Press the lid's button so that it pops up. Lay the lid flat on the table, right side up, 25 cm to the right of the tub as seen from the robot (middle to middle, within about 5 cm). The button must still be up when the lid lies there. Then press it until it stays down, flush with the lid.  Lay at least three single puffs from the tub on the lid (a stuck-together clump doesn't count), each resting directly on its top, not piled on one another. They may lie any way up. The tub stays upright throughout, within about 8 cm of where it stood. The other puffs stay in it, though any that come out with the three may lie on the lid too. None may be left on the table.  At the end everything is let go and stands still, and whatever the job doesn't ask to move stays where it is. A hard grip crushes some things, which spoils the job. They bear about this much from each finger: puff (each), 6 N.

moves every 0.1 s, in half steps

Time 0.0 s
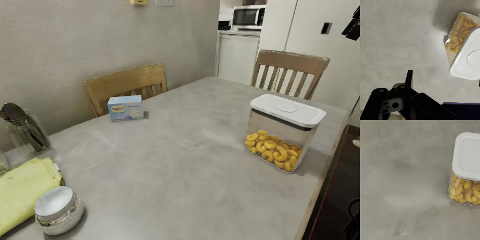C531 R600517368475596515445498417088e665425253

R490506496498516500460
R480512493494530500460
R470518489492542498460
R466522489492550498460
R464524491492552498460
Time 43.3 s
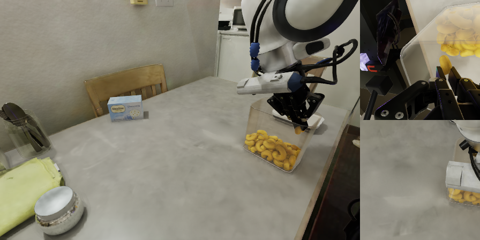C531 R579567349544588483459537583013e613429294

R495358542507494518500
R512368570507492522500
R531414587507492524500
R541456595505494520500
R543488597505494518500
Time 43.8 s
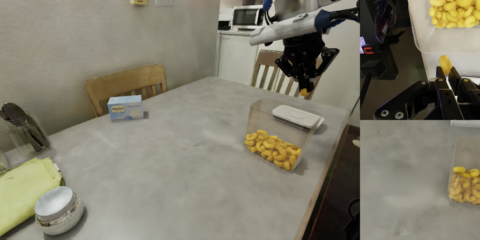C531 R582544361533594489450527582013e624423285

R526506577504496514500
R520512579504494514500
R519512585504494516500
R523514599507494518500
R521514585506496514500
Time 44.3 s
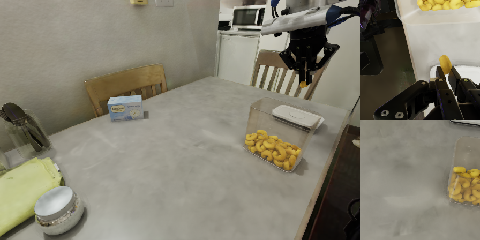C531 R589544373523597492445520581013e626423287

R523516589506496514500
R523518593506494514500
R525520605506494516500
R521518589504496512500
R523530591504496512500
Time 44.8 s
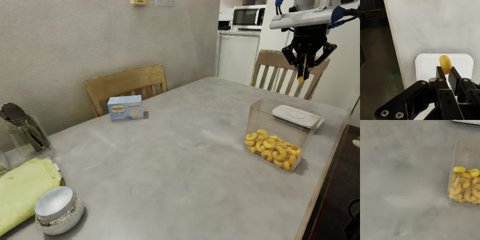C531 R594545386514599494441513580013e626425292

R521542593506494514500
R525550599506494516500
R521544583506496510500
R520558577504496510500
R514572572506494512500
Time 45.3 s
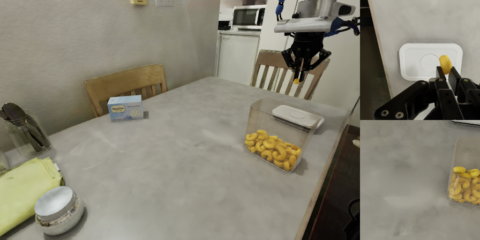C531 R599550396507600497438507578013e625427298

R514586574506494514500
R514574562506496510500
R514582552504498506500
R505588544
R501592538
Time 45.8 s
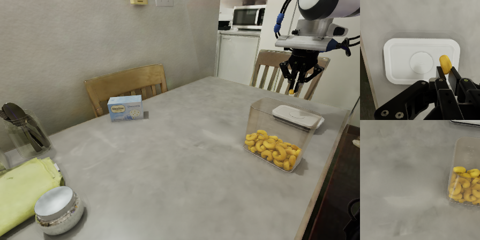C531 R601564403500600499436501577013e622432307

R499580534
R497574530
R497564528
R495558526
R497552524
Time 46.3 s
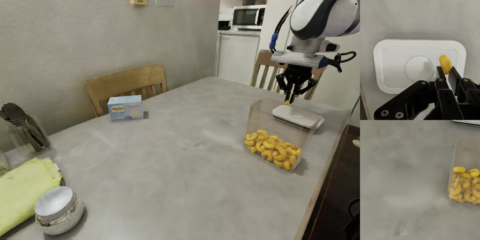C531 R602574404500600499436501577013e619437313

R497540524
R497536522
R497534522
R495534520
R495534520
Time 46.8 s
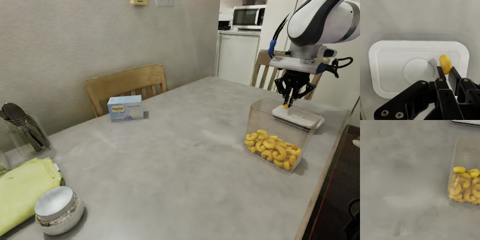C531 R602578404501600499436501577013e618439315

R495536520
R497536520
R497530520
R497526520
R497520520
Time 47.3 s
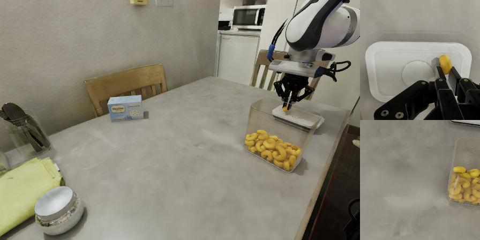C531 R602581405501600499436501577013e617440317

R495518518
R495516518
R497518518
R498516516
R500512512
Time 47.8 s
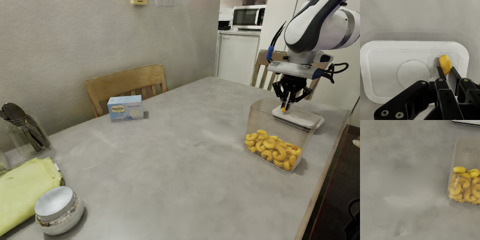C531 R601582406500600500436500577013e618441318

R498508506
hold
hold
hold
hold
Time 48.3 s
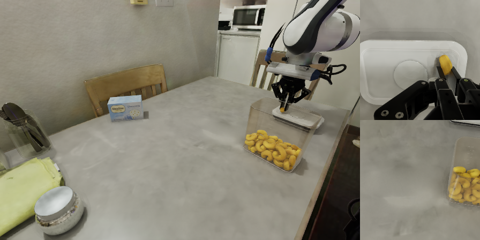C531 R601584407500600500436500577013e618442319

R502498498
R502498498
R502498498
R502498498
R502498498
R502498498
R502498498
R502498498
R502498498
R502498498
R502498498
R502498498
R502480498500500500526
R502464498500500500525
R500432496500500500522
R500404490498498498512
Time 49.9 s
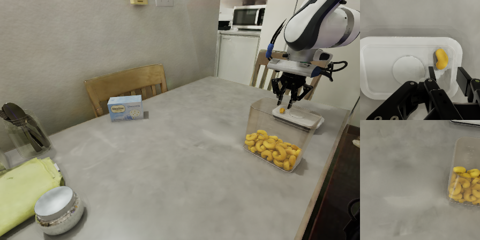C531 R601579408499600501436498577037e619440317

R493376474
R487358460
R474364435
R465376411
R461412393
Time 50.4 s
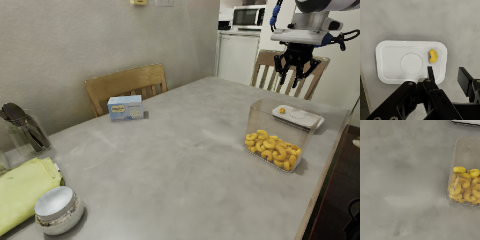C531 R595557403498600501435498576038e622431304

R461442389498504496500
R467464393498504496500
R467482395498504494500
R467490397498502494500
R463494401
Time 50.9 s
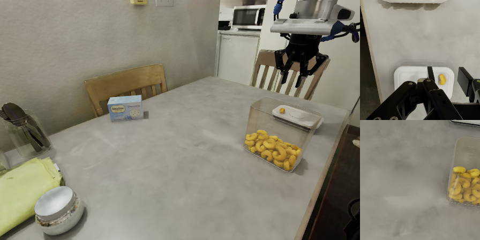C531 R587551386499600499435500576038e626425292

R461496403
R459496405
R461498411
R474496437504504498500
R478496447506504498500
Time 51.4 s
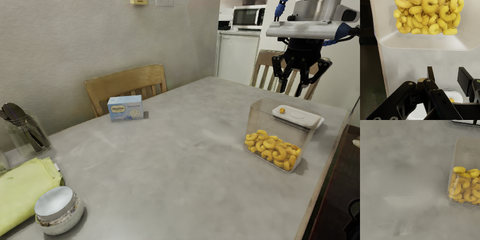C531 R578552370499600497435501576038e628423285

R483496455506502498500
R485496458506502498500
R483496461
R487496466
R491496478
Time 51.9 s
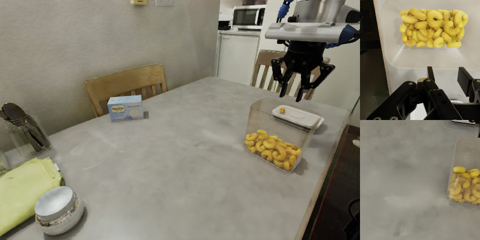C531 R575552363499600498435501576038e629422282

R493496482
R496496484
R493496482
R491496480
R489496480
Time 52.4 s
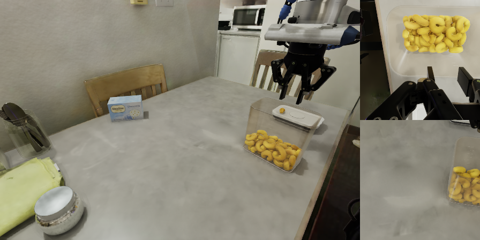C531 R574553361499600498435501576038e630422280

R494494484
R496494490
R500494496
R502494498
R502494498
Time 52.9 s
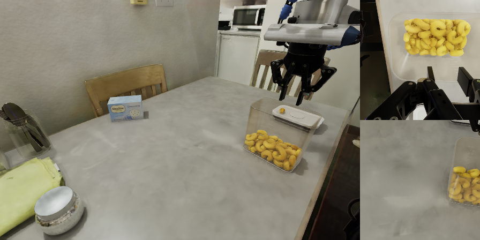C531 R573553359499600498435501576038e630421280

R502496498
R500496498
R500496498
hold
hold
